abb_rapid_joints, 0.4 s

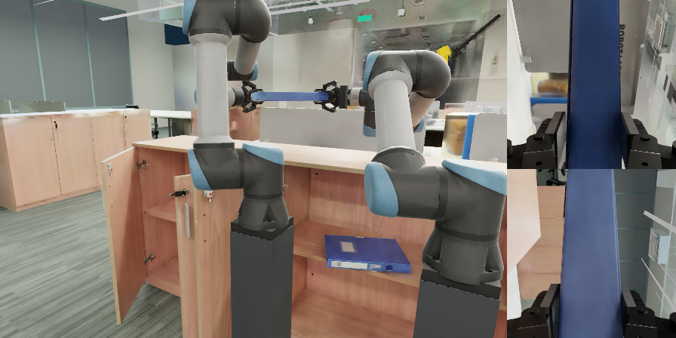R joints -162 -39 66 -207 -22 -90, 622 334 663, 7 100 0, 0 0 100, 36. L joints -140 -83 102 -20 -210 90, 471 544 663, 94 -34 0, 0 1 100, 35. Camera -803 -215 678, 83 51 -22, 53 -85 0
T_ROB_R: MoveAbsJ [-162.2,-39.1,66.0,-207.2,-22.2,-89.7], vmax, fine, tool0;
T_ROB_R: g_MoveTo 35.9;
T_ROB_L: MoveAbsJ [-140.0,-82.5,101.8,-19.5,-209.9,89.7], vmax, fine, tool0;
T_ROB_L: g_MoveTo 35.2;

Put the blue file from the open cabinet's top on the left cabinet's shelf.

T_ROB_R: g_MoveTo 76.7;
T_ROB_L: g_MoveTo 0.0;
